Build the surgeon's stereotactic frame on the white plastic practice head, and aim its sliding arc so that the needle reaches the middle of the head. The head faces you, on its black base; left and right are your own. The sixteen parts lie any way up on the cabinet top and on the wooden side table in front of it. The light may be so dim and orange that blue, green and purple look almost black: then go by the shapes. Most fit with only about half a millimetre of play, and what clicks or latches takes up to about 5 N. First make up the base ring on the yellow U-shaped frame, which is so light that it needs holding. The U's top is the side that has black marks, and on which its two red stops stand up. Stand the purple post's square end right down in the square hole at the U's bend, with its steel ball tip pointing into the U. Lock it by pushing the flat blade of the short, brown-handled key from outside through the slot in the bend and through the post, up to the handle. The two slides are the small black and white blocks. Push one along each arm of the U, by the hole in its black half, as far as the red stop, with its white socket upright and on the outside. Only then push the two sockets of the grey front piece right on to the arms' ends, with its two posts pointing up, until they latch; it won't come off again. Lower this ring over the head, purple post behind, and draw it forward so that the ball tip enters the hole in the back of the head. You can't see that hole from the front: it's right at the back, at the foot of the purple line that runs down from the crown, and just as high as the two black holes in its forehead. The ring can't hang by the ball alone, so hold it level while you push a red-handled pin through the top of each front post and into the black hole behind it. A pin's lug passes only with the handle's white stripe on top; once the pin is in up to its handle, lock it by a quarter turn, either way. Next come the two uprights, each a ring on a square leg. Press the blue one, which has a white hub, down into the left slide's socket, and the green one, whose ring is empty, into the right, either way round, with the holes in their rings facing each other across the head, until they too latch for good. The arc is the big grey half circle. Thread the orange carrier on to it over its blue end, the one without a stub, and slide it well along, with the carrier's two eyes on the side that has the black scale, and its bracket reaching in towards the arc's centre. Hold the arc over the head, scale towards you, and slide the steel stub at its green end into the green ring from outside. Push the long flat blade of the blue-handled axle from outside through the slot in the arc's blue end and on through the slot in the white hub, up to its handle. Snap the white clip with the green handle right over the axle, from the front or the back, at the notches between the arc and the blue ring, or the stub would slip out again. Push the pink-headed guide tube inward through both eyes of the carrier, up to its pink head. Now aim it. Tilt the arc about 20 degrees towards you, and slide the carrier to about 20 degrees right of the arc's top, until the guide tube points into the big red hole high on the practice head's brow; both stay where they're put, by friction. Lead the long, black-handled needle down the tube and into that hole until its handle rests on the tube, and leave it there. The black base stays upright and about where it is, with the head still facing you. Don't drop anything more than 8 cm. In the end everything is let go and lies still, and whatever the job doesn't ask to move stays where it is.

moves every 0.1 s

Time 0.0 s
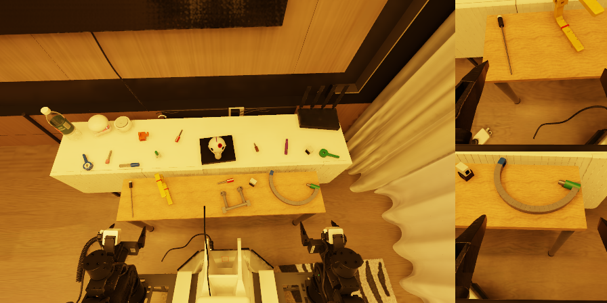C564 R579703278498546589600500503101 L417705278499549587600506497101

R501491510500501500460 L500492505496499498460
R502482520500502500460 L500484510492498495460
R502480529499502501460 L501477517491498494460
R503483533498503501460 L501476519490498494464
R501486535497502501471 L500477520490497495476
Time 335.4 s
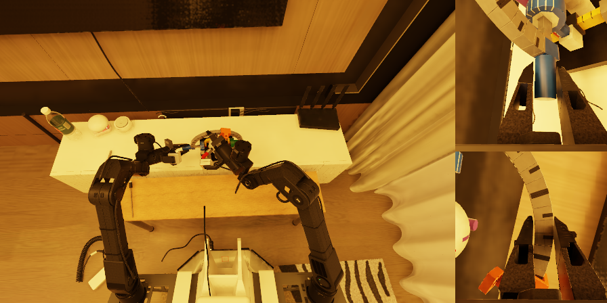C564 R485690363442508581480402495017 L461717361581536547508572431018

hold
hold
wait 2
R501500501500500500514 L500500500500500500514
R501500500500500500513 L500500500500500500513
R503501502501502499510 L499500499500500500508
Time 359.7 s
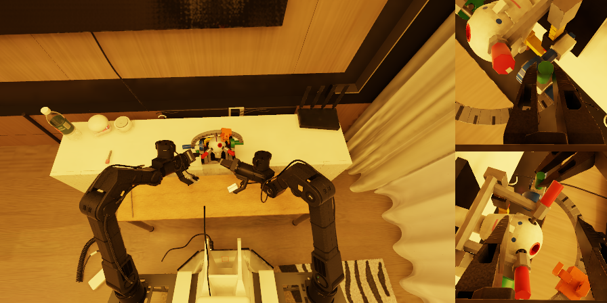C564 R494710341412520544472405487059 L471716352555559560430571494012

L499504500
L499504500
L499503500
L499503500
L500503501
L499502501
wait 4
L499499502501501500490
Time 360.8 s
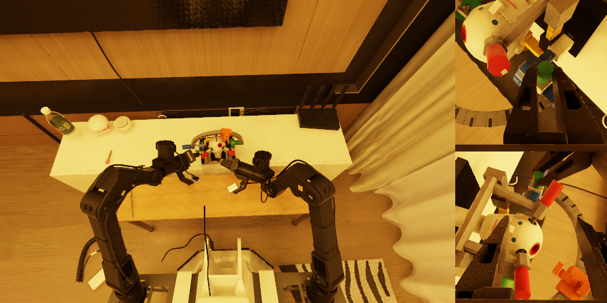C564 R494710341412520544472405487059 L471717353554559560430571493012

L499500504
L498500505501501500490
L498500506501502500490
L497500506501502501490
L497500506501502501490
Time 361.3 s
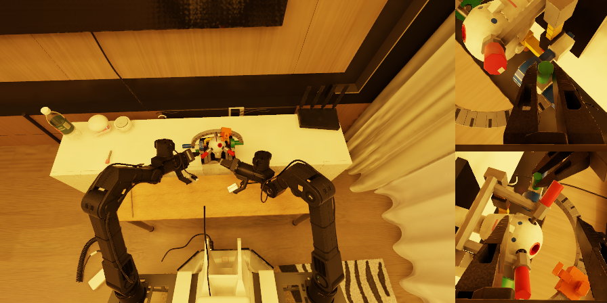C564 R494710341412520544472405487059 L471717354557558558430571497012

L498500505
L498500504
L499501501
L500503498499500501490
L500502499
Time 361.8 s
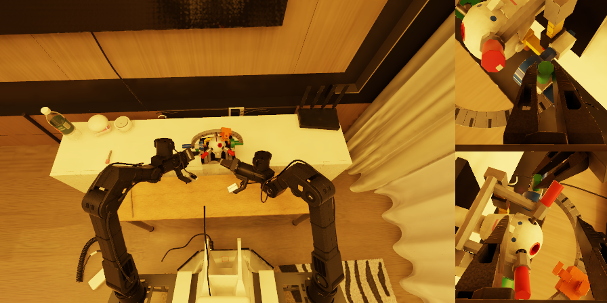C564 R494710341412520544472405487059 L471717354557558558430571498012

hold
L500502499
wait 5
L499500502
L498499505
L498499505
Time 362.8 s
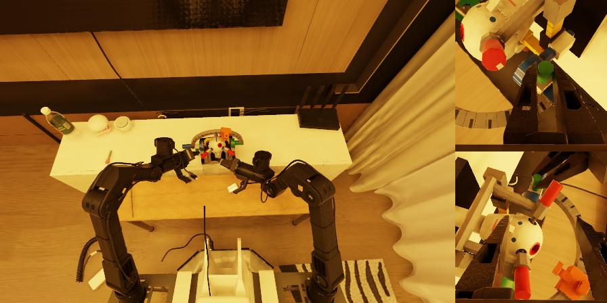C564 R494710341412520544472405487059 L471717355557559557429571497012

L498499506499500499490
L498499507
L498499506
L498499504
L499500501499500499490
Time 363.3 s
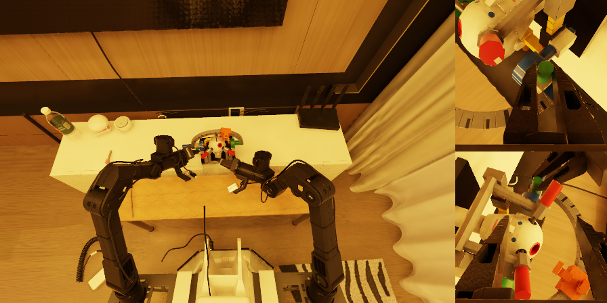C564 R494710341412520544472405487059 L470717356558560556430571497012

L500501499
hold
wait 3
L500502500505500500490
L501504499510500501490
L500505499512500501490
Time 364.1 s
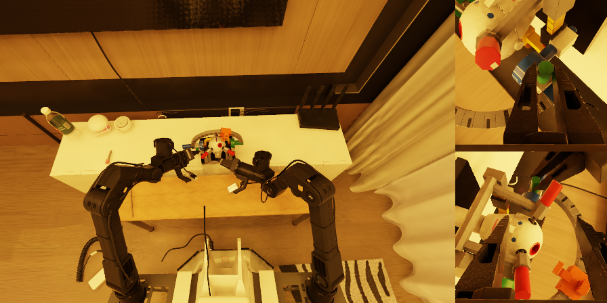C564 R494710341412520544472405487059 L471717356558555560430571503012

L500505500512500501490
L500505500512500502490
L500505501512500502490
L499506501512500501490
L498506501512499501490
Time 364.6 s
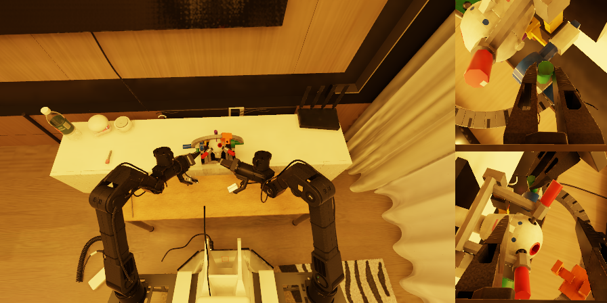C564 R494710341412520544472405487059 L471718356557543570429568517012

L498506501512499501490
L498506502512499502490
L498505502507499502490
L498504501
L498503501
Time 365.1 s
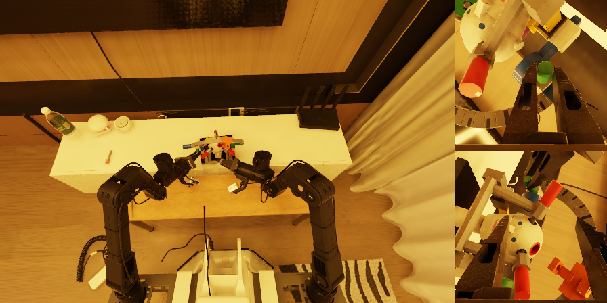C564 R494710341412520544472405487059 L471719357557532576428564527012

L498503501
L498503501
L498503501
L498503501
L498502501
L498502501
L498502500
L498502500
L498502501
L498502501
L499502500
L498502500499500500514
L498502500499500500513
L499501500500500500510
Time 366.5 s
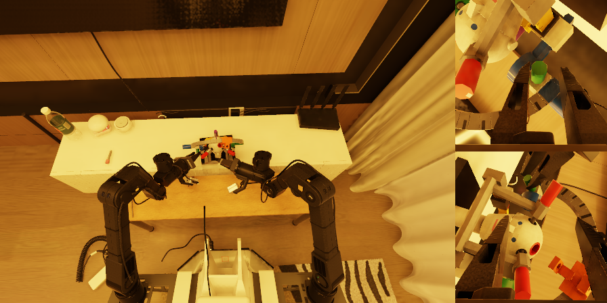C564 R494710341412520544472405487059 L470720357556533576427564526024

L502498499
L503498499
L503497499
L498495493
L494493488
L484491483498499499500
L477490481497498498500
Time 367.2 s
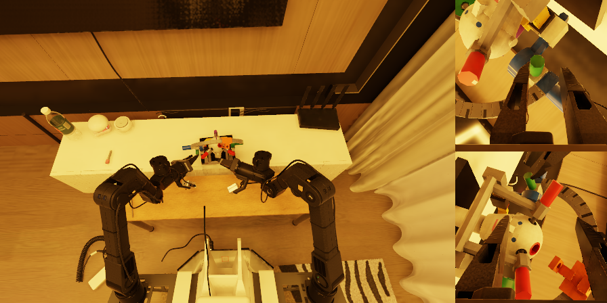C564 R494710341412520544472405487059 L466720352555535576427564524025

L473497492492494495500
L474504503488492492500
L474508510487491491500
L474506513489490491500
L475505513489489492500
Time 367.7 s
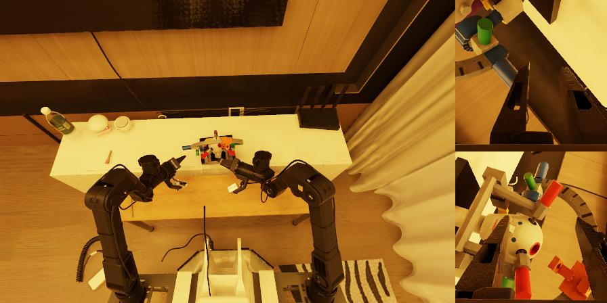C564 R494710341412520544472405487059 L452725354548545575435576496025

L476507513489490491500
L476506513489490491500
L475506513489489491500
L475507511489488491500
L475506511490488491500
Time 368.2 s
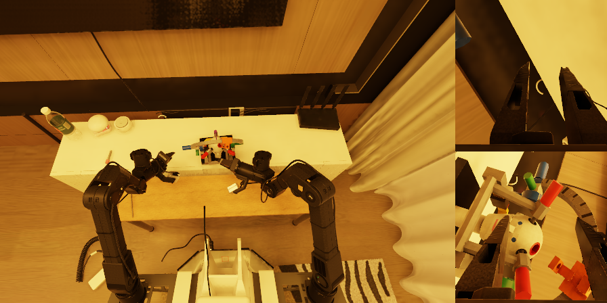C564 R494710341412520544472405487059 L439730359540555574452581466025

L475506510490488491500
L475505509490488491500
L475504508490488491500
L474503508491488491500
L474503508491487491500
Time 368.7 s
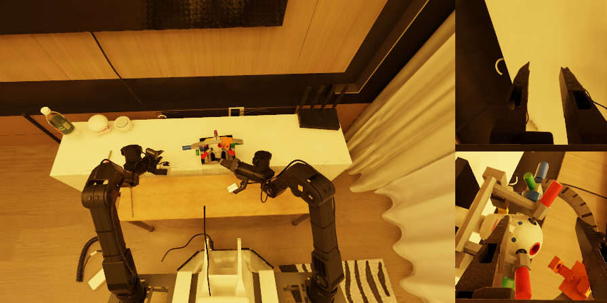C564 R494710341412520544472405487059 L426734362532563570477577441025

L474503507491486492500
L475502506492487491500
L474501505492487491500
L473501504492486491500
L474500504493486491500
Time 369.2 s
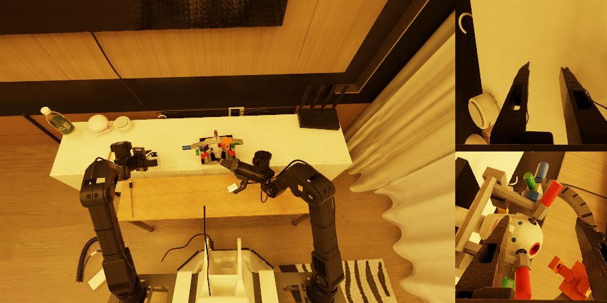C564 R494710341412520544472405487059 L412737364524571566506567426025

L475499504493486492500
L475499503493486492500
L475498502494485491500
L474498501494485491500
L475498500494485492500
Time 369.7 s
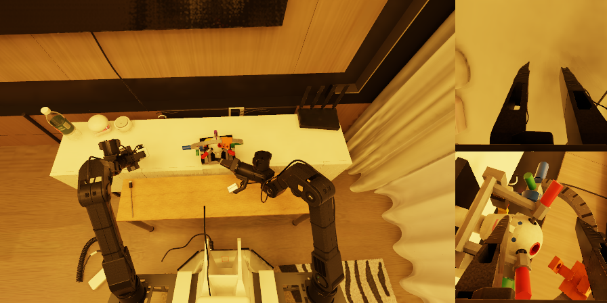C564 R494710341412520544472405487059 L398738363517577562537553424025

L475497500494485492500
L476496500495485492500
L475496499495485492500
L476496498495485491500
L476496498495484491500
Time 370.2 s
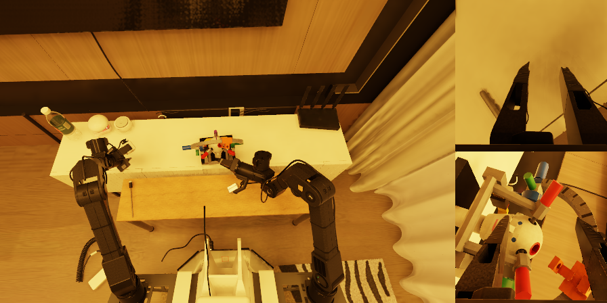C564 R494710341412520544472405487059 L385738361511582556565537434025

L477495497496484492500
L477495497496485492500
L477495496496484492500
L477495496496484493500
L479494495496484493500
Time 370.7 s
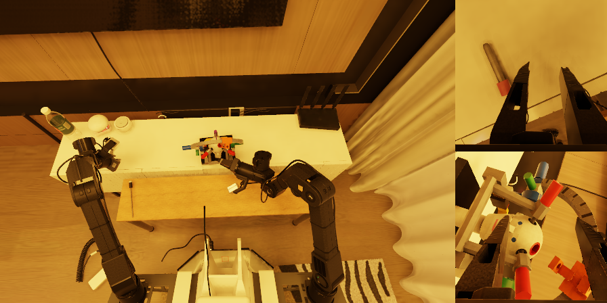C564 R494710341412520544472405487059 L375738358507585552585522452025

L479494495497484492500
L479494495497484492500
L481495495497485493500
L489495498499491496500
L491495499500493497500
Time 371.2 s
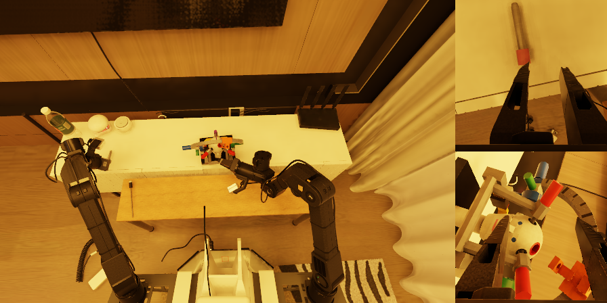C564 R494710341412520544472405487059 L364736354503588547597509477025

L492496498499492496500
L491497498499492496500
L493497500500494497500
L497497501500496498500
L497498501500496498500
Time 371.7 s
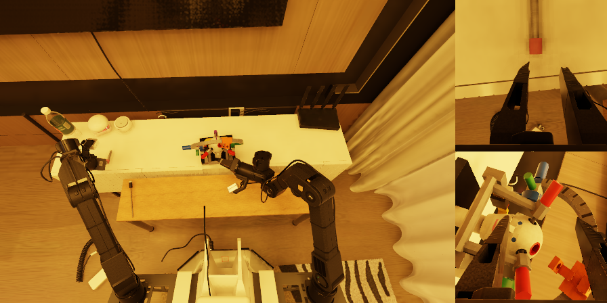C564 R494710341412520544472405487059 L360736353502589545599503489025

L496499502500495497500
L495501501500495497500
L496501501500496498500
L499499502
L501497503
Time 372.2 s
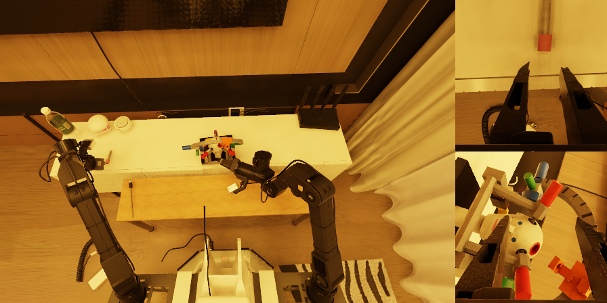C564 R494710341412520544472405487059 L358737352501590543600500496025

L502496503
L502497503
L502497503
L502497503
L502497503
L502497502
L501498501
hold
L502507505
L502514508501501500500
L502514507
L501515504
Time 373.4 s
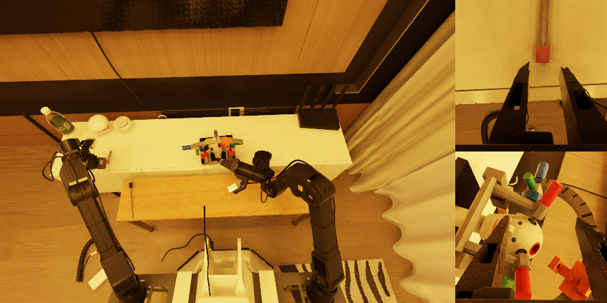C564 R494710341412520544472405487059 L359740355502589545600500495025

L500513504
L500512506
L500511504
L500510504
L500509504
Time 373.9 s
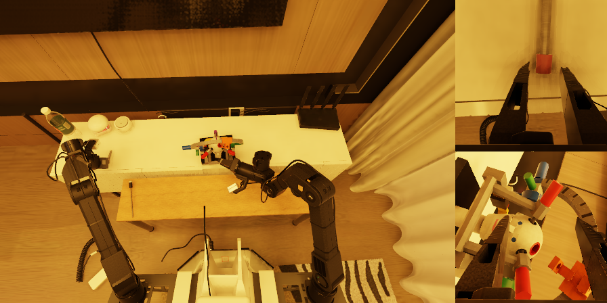C564 R494710341412520544472405487059 L359744357502589545600500496025

L500508503
L500508503
L500508503
L501506502500500500476
L500504501500500500476
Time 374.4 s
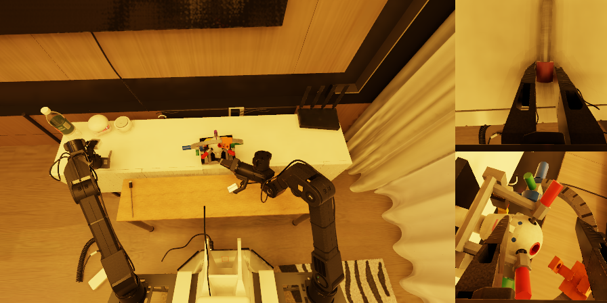C564 R494710341412520544472405487059 L359747358502589545600500495014

L500502500499500500487
L500502500499500500487
L500502500500500500487
L500503499
L500503499
